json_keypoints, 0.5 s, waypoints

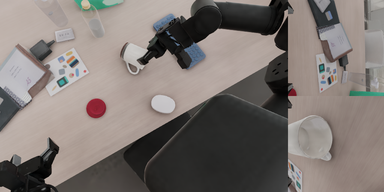R 390 -171 96, 40 45 -80, -34 88 32, 106. L 357 332 207, 79 -19 -58, -25 -97 -2, 107. Camera 158 31 833, 13 -11 -99, -66 -75 0
{"right": {"points": [342.2, -224.3, 191.5, 411.9, -226.2, 75.4, 369.0, -115.3, 115.8]}, "left": {"points": [261.9, 355.6, 276.2, 341.4, 270.9, 206.0, 373.1, 393.4, 208.4]}}

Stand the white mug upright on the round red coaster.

{"right": {"points": [368.7, -231.3, 194.6, 431.5, -233.0, 74.4, 389.9, -121.8, 117.5]}, "left": {"points": [261.9, 355.6, 276.2, 341.3, 270.9, 206.0, 373.1, 393.4, 208.4]}}
